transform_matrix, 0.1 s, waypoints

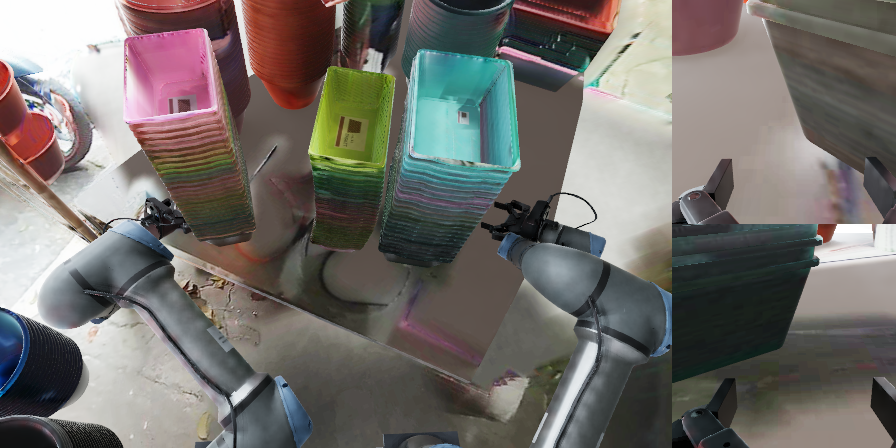R 686 -522 83, 58 73 -36, 78 -63 0, 88. L 774 420 23, 72 -55 -43, -60 -80 1, 87. Camera 71 0 1188, 47 -3 -88, -4 -100 2
right matrix: 0.228 0.779 0.584 0.686 0.280 -0.627 0.727 -0.522 0.932 -0.002 -0.361 0.083; gripper: 0.088
left matrix: 0.346 -0.601 0.720 0.774 -0.250 -0.799 -0.547 0.420 0.904 0.009 -0.427 0.023; gripper: 0.087

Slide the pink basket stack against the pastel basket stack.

right matrix: 0.229 0.776 0.588 0.686 0.278 -0.631 0.724 -0.522 0.933 -0.002 -0.360 0.083
left matrix: 0.336 -0.611 0.717 0.775 -0.255 -0.792 -0.555 0.419 0.907 0.003 -0.422 0.026
